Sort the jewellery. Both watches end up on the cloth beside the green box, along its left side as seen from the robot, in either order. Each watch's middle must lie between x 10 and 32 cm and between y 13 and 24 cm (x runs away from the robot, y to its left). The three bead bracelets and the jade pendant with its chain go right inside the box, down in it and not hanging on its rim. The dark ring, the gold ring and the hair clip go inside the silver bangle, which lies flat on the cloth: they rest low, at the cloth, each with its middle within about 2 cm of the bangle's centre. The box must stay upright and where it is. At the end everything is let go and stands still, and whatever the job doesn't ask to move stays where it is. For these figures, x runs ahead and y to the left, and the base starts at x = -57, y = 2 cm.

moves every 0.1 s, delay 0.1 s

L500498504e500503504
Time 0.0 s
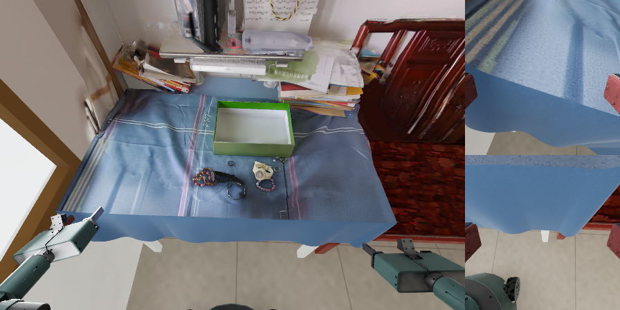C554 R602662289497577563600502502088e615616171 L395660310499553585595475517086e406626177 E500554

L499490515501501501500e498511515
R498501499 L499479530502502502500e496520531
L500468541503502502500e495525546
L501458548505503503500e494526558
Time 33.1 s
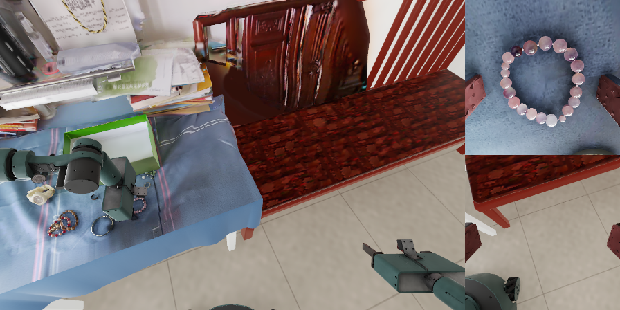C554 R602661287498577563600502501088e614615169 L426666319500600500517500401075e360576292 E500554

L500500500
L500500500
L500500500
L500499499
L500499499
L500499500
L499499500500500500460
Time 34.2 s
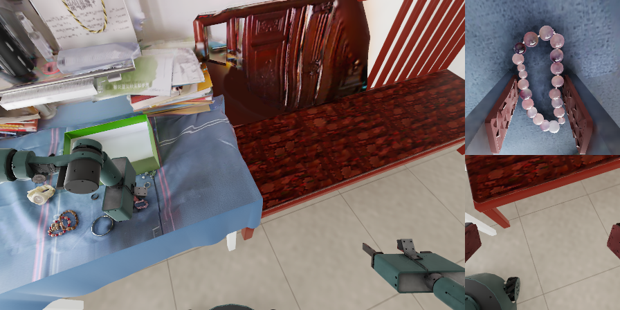C554 R602661287498577563600502501088e614615169 L426666319500600500516500401021e361576292 E500554

L500500500500500500487
L500500500500500500487
L500500500500500500487
L503485492
L507470483
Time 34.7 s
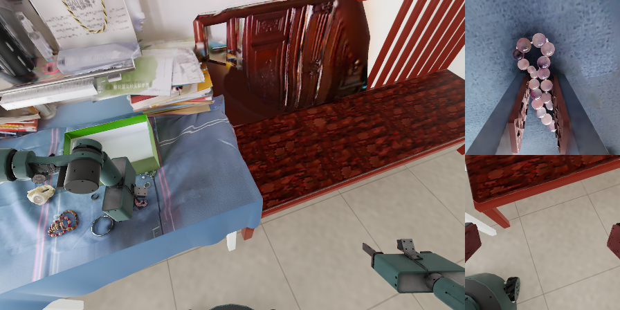C554 R602661287498577563600502501088e614615169 L426665318500600500516500401013e360575292 E500554

L498462504
L488459526
L485457533
L486457532
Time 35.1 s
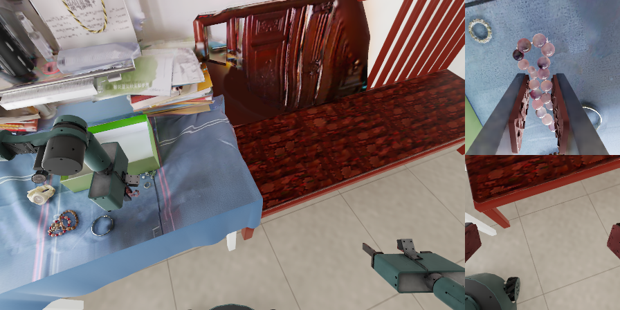C555 R602661287498577563600502501088e614615169 L424649321500600499515499401013e359567293 E500554

L486457532
L486457532
L492475518
L499494504
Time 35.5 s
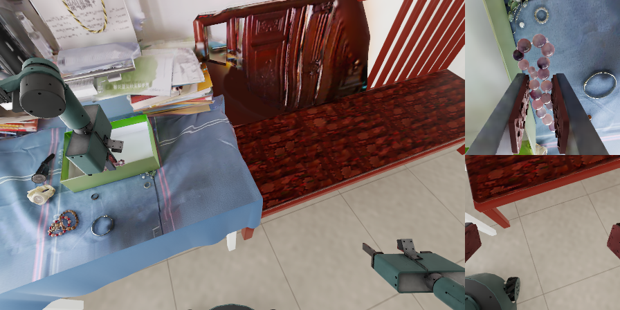C555 R602661287498577563600502501088e614615169 L417630336500600501517501401013e358557293 E500554

hold
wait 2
L499502504e500502500
L498506514500499499490e504505503
L495512527500497499490e509508505
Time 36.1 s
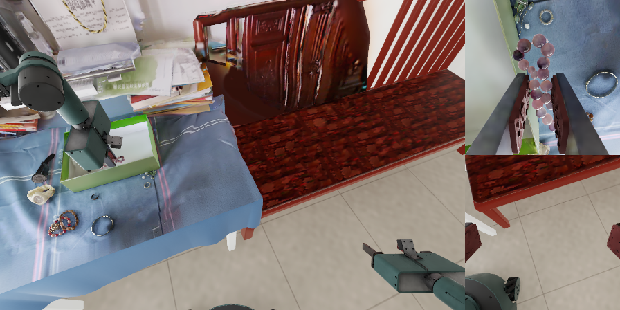C554 R602661287498577563600502501088e614615169 L417631337500600500517500401013e359558294 E500554

L491518535500496499490e514512508
L488522539500496499490e517515508
L484524538500496500490e519516509
L482524534500496501490e518516508
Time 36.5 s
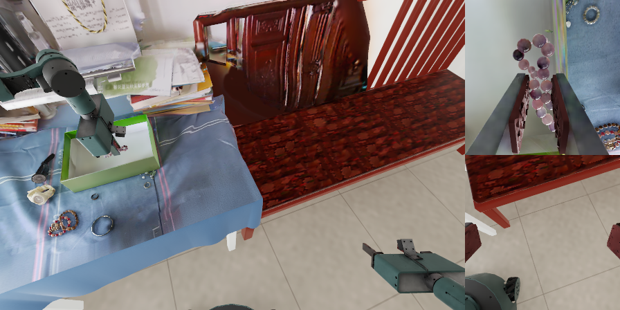C554 R602661287498577563600502501088e614615169 L412639352502600500522500403013e365562297 E500554

L481523528500496501490e517514506
L485519519500497500490e513511504
L491511510e508507502
L497504504e504503501
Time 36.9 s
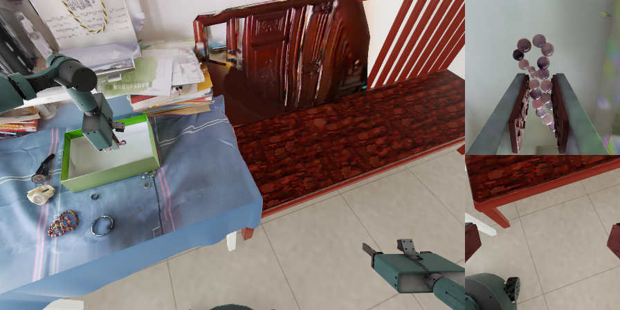C554 R602661287498577563600502501088e614615169 L405648364501600500527500404013e371568299 E500554

hold
hold
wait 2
L500517501e505509500
L500548501e512527499
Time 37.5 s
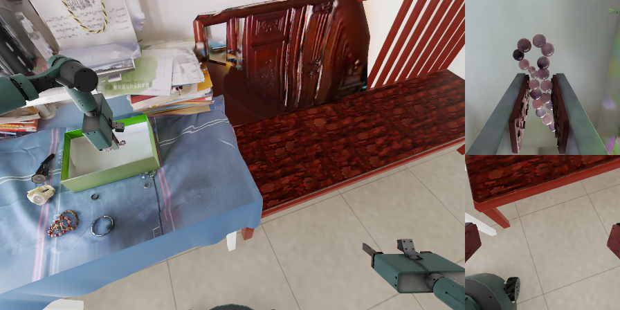C554 R602661287498577563600502501088e614615169 L405649364501600500527500404013e372570299 E500554

L500554498e513531498
L500527496e507516499
L500505499
hold
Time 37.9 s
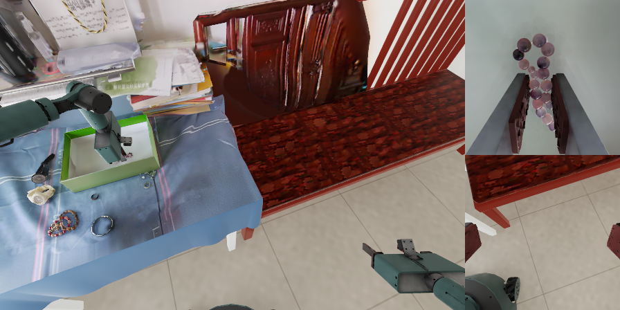C554 R602661287498577563600502501088e614615169 L404665363500600500527500404013e375578298 E500554

hold
hold
L500500500500500501540
L500500500500500501540
L500500500500500500540
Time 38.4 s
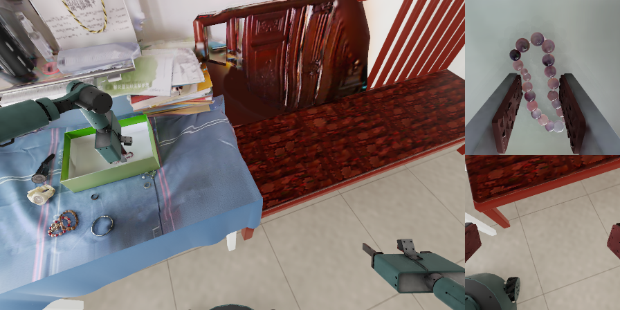C554 R602661287498577563600502501088e614615169 L404665364500600500527500404033e375578298 E500554

L500500500500499500528
L500500500500500500510
hold
hold
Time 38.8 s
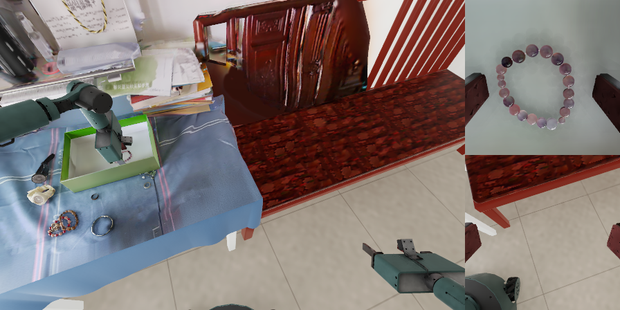C554 R602661287498577563600502501088e614615169 L404665364500600500527500404070e375577299 E500554

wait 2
L501485500
L500470500
L500469501
L500473501
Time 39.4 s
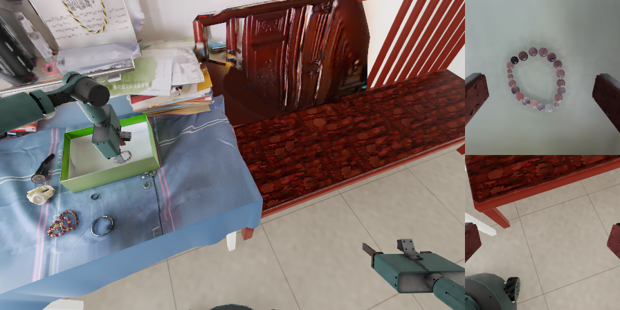C554 R602661287498577563600502501088e614615169 L405655364500600500526500403070e372573298 E500554

L495467486
L490460472
L492476483
L497494497
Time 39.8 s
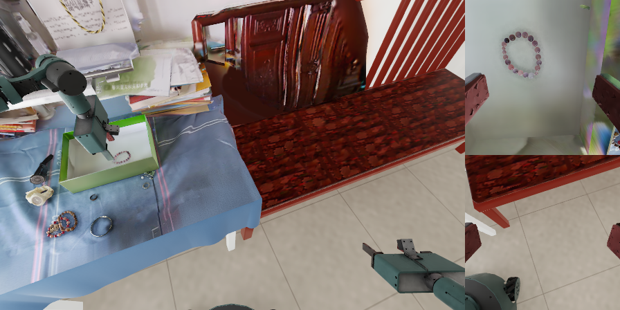C554 R602661287498577563600502502088e614615169 L403643357500600500527500404070e365568296 E500554

hold
hold
L498500499500501501500e500499500
L492499497501507502500e494496497
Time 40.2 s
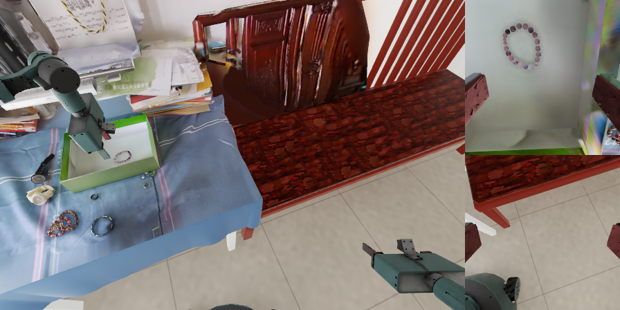C554 R602661287498577563600502501088e614615169 L402642357500600500527500404070e362567295 E500554

L486498492501514503500e486493493
L480497488502519504500e480490489
L476498482502524504500e475489484
L474500476500528504500e472488480
